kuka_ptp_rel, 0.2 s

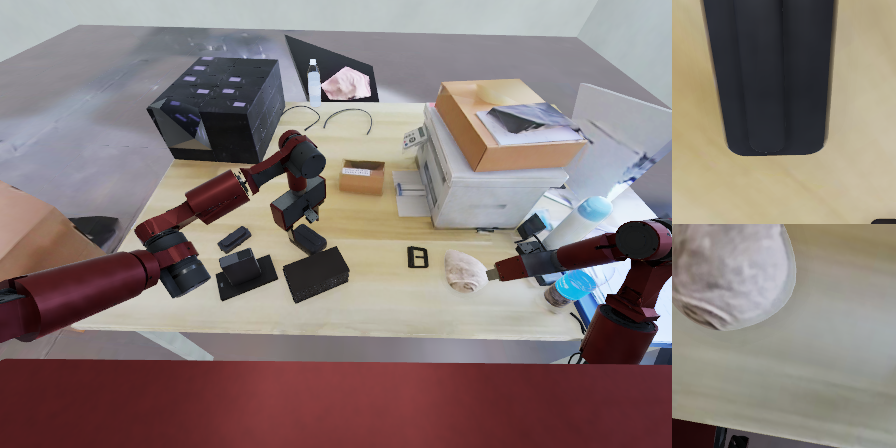R joints 120 -70 -78 -118 28 130 -7, 422 -418 139, 34 6 -94, 18 -98 0, 92. L joints -138 -104 146 -60 -32 99 75, 598 103 92, 0 1 -100, -76 65 1, 92. Torso joints 566. Base. Head 0 52. Camera 94 0 731, 63 1 -78, 1 -100 0

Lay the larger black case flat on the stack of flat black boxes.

R: GRIP(91.6)
L: PTP_REL {A1 0.00, A2 -1.05, A3 -0.72, A4 0.84, A5 0.77, A6 0.00, A7 0.74}
L: GRIP(91.7)
